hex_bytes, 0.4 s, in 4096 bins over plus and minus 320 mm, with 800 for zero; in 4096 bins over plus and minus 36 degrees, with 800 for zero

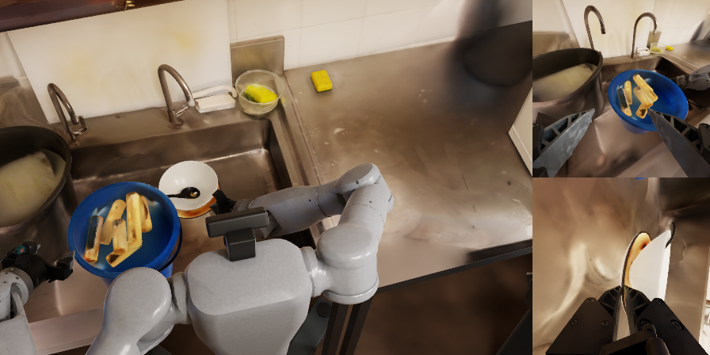R -159 1532 957, -63 59 51, -45 -81 37, 3. L -476 1234 651, 16 59 79, 98 -2 -19, 83. Camera 1566, 0 82 57, 100 0 0

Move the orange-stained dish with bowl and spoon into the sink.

7FF8008077F87EC7F9C95800800800800800800000
